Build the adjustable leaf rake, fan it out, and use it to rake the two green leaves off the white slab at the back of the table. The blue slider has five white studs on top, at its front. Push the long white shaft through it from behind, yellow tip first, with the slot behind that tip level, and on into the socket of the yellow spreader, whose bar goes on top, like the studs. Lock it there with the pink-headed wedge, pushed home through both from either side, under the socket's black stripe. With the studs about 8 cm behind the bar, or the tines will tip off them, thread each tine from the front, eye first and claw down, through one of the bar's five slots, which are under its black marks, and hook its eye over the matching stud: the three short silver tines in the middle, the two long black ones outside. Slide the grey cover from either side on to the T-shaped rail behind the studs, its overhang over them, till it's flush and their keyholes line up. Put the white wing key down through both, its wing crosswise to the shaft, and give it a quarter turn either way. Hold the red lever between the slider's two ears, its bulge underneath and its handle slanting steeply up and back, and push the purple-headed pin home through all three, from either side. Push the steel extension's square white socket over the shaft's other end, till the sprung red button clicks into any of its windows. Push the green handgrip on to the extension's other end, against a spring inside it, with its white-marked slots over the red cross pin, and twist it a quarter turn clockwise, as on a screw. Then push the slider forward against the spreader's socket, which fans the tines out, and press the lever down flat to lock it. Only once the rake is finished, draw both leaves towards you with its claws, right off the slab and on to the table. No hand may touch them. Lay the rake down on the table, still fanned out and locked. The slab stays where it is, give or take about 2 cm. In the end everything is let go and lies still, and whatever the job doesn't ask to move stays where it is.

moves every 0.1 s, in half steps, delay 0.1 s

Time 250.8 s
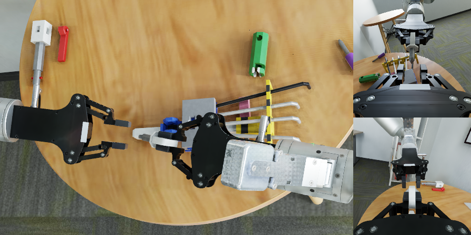C566 R452644295406512531472520406007e540604207 L438648298596527488518479596023e356590242

R507502505476518482493 L475560513487488533505
R507504505476518480493 L478556516487486533500
R507502507476520482493 L478554516487488531500
R505498508478520482493 L479554516487488531500
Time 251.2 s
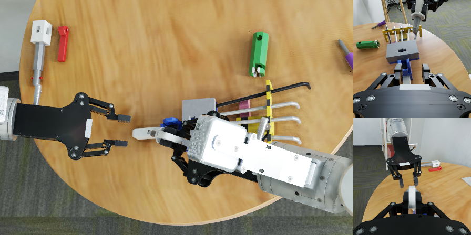C566 R453646296414531540460507408007e546600204 L433659302588547494512492599028e354586243

R505500508478520482493 L480556518487486531500
R505498510478520482493 L479554516487486531500
R507498511478522482493 L489532509492494519500
R505496514478522484493 L496508502
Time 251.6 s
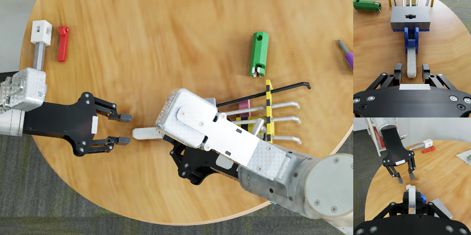C566 R454648298426550545447498415007e548598204 L430669305578563497503502600028e355584245

R505496512478522484493 L498502498
R501496512480522484493 L498502496
R499494512480524484493 L498502496
R499496512480524484493 L498502498
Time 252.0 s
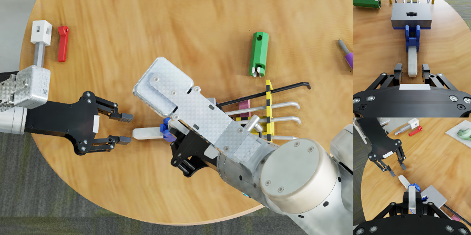C566 R456650300442567547432492427007e545599208 L430669305578563496504502600028e356584245

R499494512481524486493 L496504498
R499496514481524486493 L496504498
R499498514482524484493 L496502498
R501500512482526484493 L498502498
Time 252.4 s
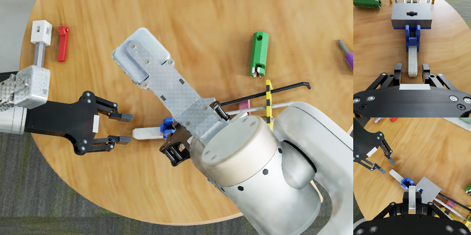C566 R458650302459580545420492441007e537602213 L430669306578563496504502600028e356584245

R499500510481526486493 L498502496
R497502510481526486493e461486548 L498502496
R506502516482526482493 L498502498
R508502517484526481493 L496504498
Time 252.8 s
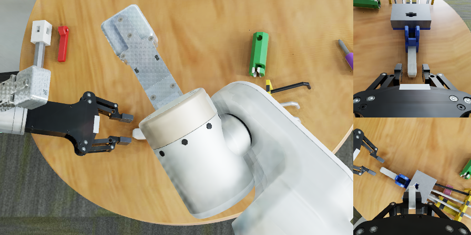C566 R458651303478590539409495459007e526604220 L430669305578563496504502600028e356584245

R497506512487528487493 L496504498
R495508511489530489493e467478535 L498502498
R492512505491532493493e483474532 L498502498
R501510510497528492493 L498502498
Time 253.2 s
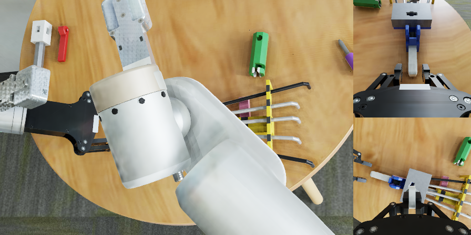C566 R458653305492594534402499480007e518602225 L430669306578563496504502600028e356584245

R496510504500520498493 L498502498
R494512501500520500493 L498502496
R496516498498522500493e499484514 L498502496
R494516499498522500493e502476520 L498502498
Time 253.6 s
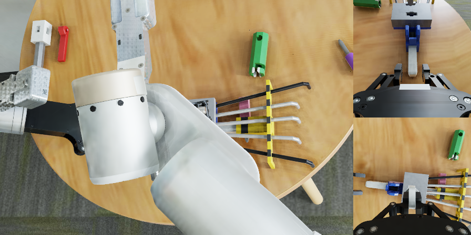C566 R456656304497594533400499495008e516601228 L430669305578563496504502600028e356584245

R503508506502516496493 L496504498
R504504504502508498493 L496502498
Re505492506 L498502498
Re505492506 L498502498
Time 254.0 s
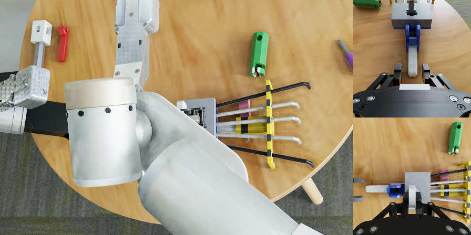C566 R455657305500594534400499502008e516599230 L430669306578563496504502600028e356584245

R506498503 L498502498
R504498502 L498502496
R504500502 L498502496
R504500502
R504500502
R504500502
R504500502
R504500502
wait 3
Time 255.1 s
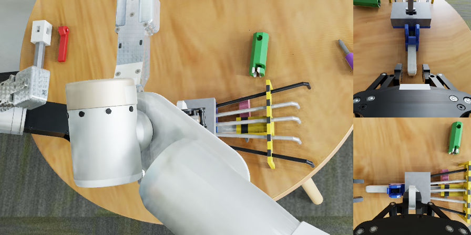C566 R456656305500594534400500502008e516598230 L430669305578563496504502600028e356584245

hold
L508510501
L514518501502500500500
L520522498
L512516501
L510512501
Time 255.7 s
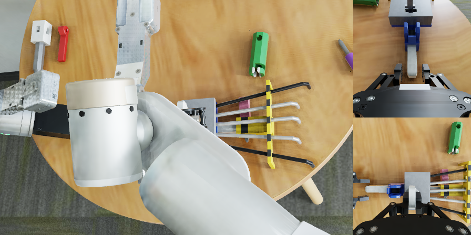C566 R456657305501594534400500502008e516598230 L432672305578563496504501600028e359586245

L512510501
L514512499
L512510501
L508508501
